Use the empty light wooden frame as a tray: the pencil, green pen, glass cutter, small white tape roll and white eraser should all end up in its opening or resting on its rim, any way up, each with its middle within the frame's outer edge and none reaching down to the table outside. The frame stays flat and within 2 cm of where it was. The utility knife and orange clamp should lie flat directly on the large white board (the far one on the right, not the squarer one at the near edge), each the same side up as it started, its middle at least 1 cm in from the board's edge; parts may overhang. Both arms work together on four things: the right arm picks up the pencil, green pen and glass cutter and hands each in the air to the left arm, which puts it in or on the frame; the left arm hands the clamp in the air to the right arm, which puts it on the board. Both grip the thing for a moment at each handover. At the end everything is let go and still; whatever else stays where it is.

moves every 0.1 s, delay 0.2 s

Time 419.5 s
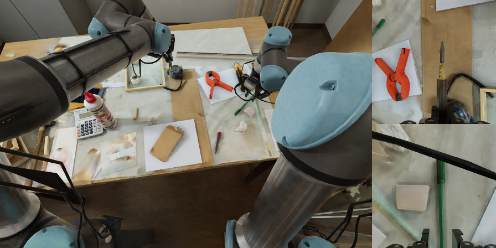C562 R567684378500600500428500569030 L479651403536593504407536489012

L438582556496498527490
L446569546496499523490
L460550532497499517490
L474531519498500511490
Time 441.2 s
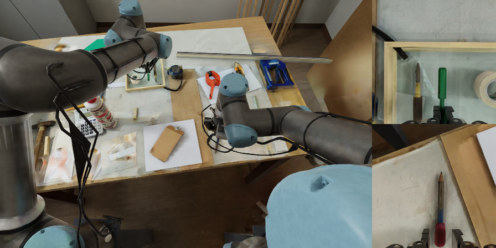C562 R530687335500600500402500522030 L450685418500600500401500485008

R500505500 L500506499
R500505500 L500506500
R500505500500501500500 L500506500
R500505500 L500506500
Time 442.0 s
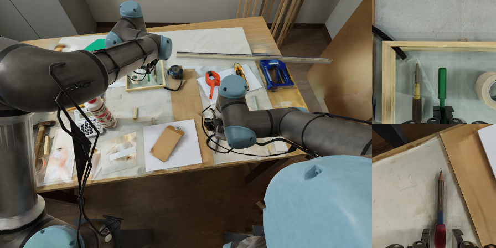C562 R530688335500600500403500523030 L450686418500600500401500485008

R500502500 L500503499
L500503500
L500503500
L500502500
hold
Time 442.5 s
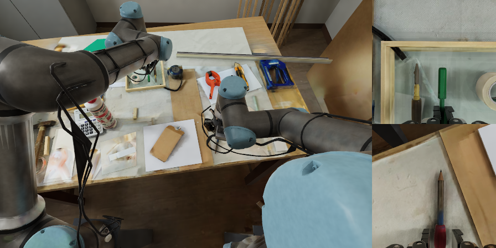C562 R530689335500600500403500523030 L450687418500600500401500485008

hold
hold
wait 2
R500500500500500500470 L500499500500500500521
R500500500500500500470 L500499500500500500521
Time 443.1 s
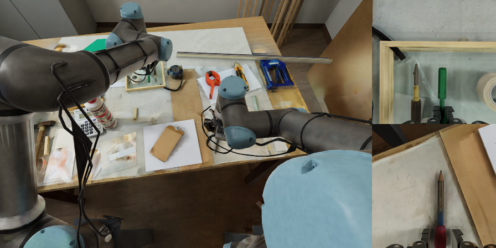C562 R530689335500600500403500523030 L450688418500600500401500485008

R500500500500500500470 L500499500500500500521
L500500500500500500521
R500500500500500500483 L500500500500500500510
R500500500500500500486
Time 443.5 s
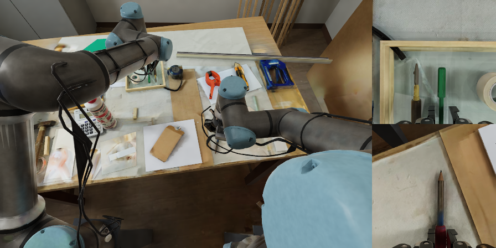C562 R530689335500600500403500523016 L450688418500600500401500485024

R500500500500500500486
R500500500500500500486
hold
hold
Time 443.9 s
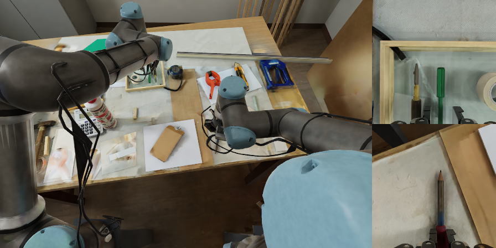C562 R530689335500600500403500523014 L450688418500600500401500485029

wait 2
R498483503500501502490 L502483497500501499500
R496466506501501505490 L505466494500502498500
R487454518503501513490 L517452480500506493500
R479447529505501520490 L528442468499509488500
R472446538507501525490 L537440455499512484500
R467446545508502529490 L543440447499513481500
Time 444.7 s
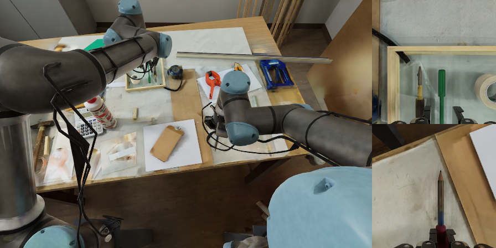C562 R528683336496600501403496524014 L451682416502600500401502487029

R474459536506501523490 L535454457499510485500
R473459538507501524490 L537454455499511484500
R472458539507501525490 L538453453499511484500
R469455544508502528490 L542448448499513482500
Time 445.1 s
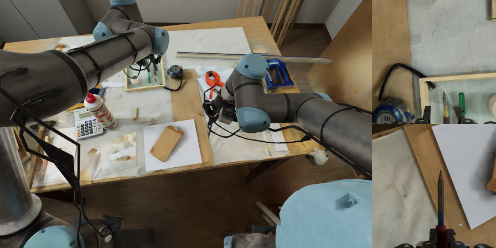C562 R521672346475597506406474524014 L460668405516599498401516496029

R466451547508502530490 L546444444499514480500
R474462537506502523490 L536457456499511484500
R473461538506501524490 L537455454499511484500
R472460540507501525490 L538454453499512483500
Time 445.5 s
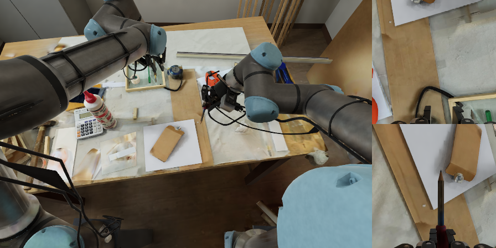C562 R513660357452587513416450523014 L471655392531595494405532507029

R469456544507501528490 L542449448499513482500
R467452547508502530490 L545445443499514480500
R474462537506502524490 L535457455499511485500
R480469529505501519490 L526467466499508488500
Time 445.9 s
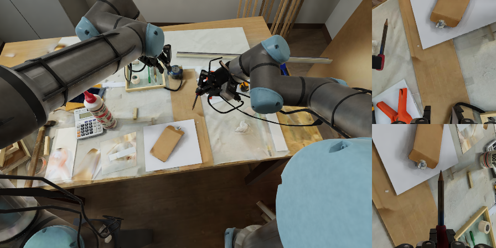C562 R507652365437576518427435520014 L479645383542590490411543515029

R485475521504501514490 L518477476499506492500
R487479516503501511490 L513484483499504494500
R488481514503501510490 L510487486500503496500
R489483512502501509490 L509489488500503496500
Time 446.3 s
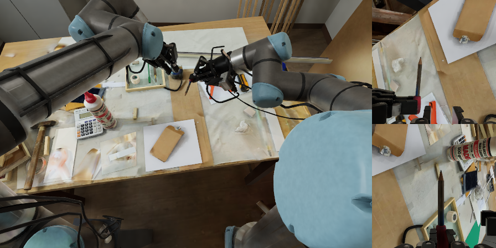C562 R501643373425563522440422518014 L487636373551585486418553521029

R490485511502500508490 L508490489500502497500
R491486510502500507490 L507491491500502497500
R492488509502500507490 L506492492500502497500
R494490508502500505490 L505494493
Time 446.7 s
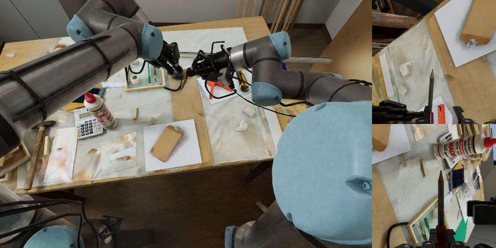C562 R498639376421556524446417516014 L489633371553583484420556523029

R494491506501500504490 L503496495
R495491504 L502497496
R495492503 L501498498
R495492502
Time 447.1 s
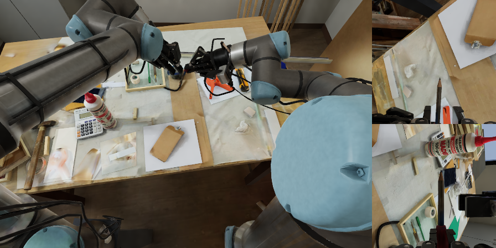C562 R496637378418552524450415515014 L490632369555582484421557523029

R495493502
R495493502
R495493502
R496493501500500501490
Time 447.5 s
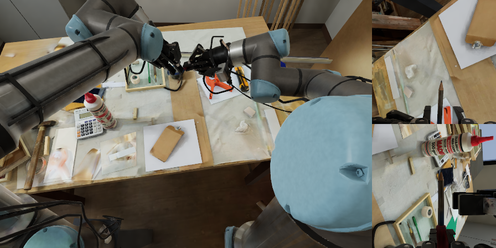C562 R495635379418552524451414515014 L490632369555582484422557524029

R496494501
R497494501
R497495501
R497495501
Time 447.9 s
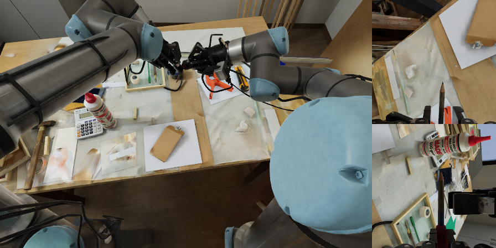C562 R494634379418551524451414515014 L490631369555582483422557524029

R497495501
R497495501
R498495501
R498495501
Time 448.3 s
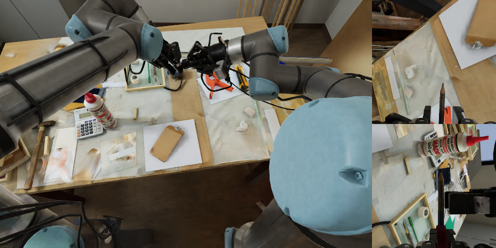C562 R494633379417551524451414515014 L490631369555582483422557524029

R498495501
R498495500501500501490
R498495500
R498495500
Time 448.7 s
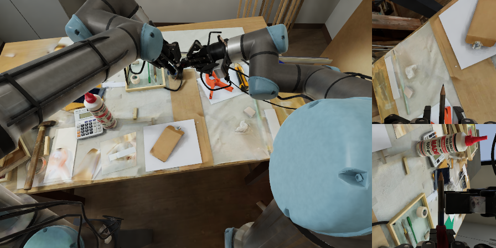C562 R493632379417551524451414515014 L490631369555582483422557524029

R498496500
R498497500
R499498500
hold
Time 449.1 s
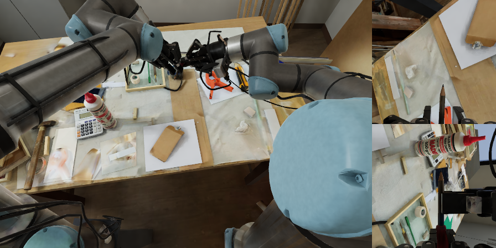C562 R493631380417550525452413515014 L490631369555582483422557524029

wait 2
L500500500500500500470
L500500500500500500470
L500500500500500500470
hold
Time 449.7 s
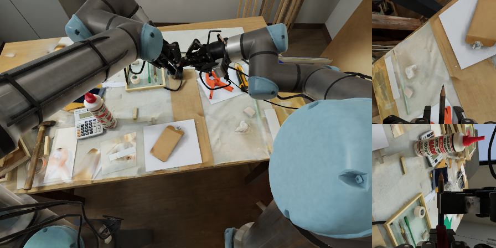C562 R492631380417550525452413515014 L490631369555582483422557524029

L500500500500500500486
L500501500500500500494
L500501500500500500494
L500501500500500500494
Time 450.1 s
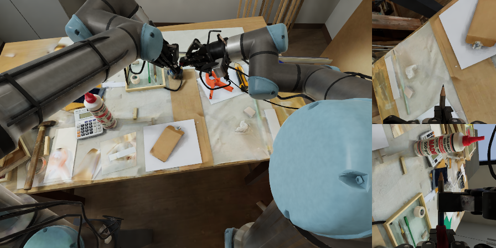C562 R492630380417550525452413514014 L490631369555582483422557524006

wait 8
R500500500500500500537
R501499500500500500537
R518483495500500500537
R534468490500500500537
R533469491500501500528
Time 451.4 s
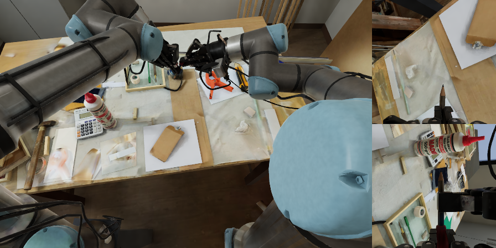C562 R493630380417550525452413514018 L490631369555582483422557524006

R527476492500501500513
R516486495
R509493497
R504498499
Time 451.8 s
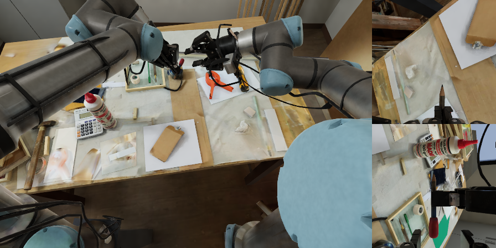C562 R499624378417550525452413514050 L490631369555582483422557524006

R502500499
hold
hold
hold
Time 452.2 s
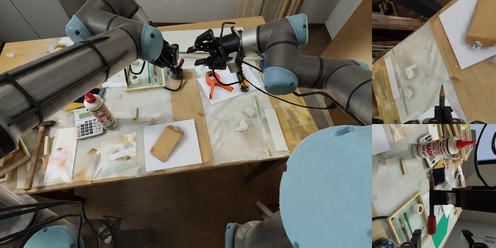C562 R501622377417550525452413515050 L490632369555582483422557524006

hold
L496505508500499502494
L485520528500495508494
L468542557500489515494
L446567588501483524494
L452559577501485521494
L434576593501482527494
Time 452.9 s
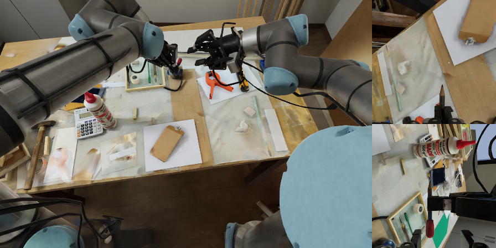C562 R501622377417550526452413515050 L487636375551585485418553521006

L448557569501486520494
L430572582501483525494
L414583589502480529494
L428568573502484524494
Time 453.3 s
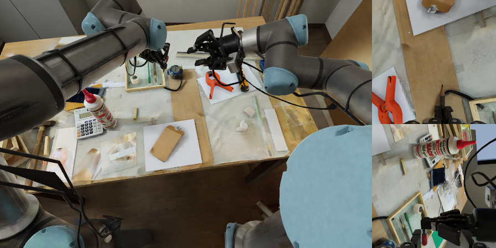C562 R501623377417550525452413515050 L474653395534594492407535509006

L419573573502483525494
L422567564502484523494
L432556552502487519494
L451540537501490514494
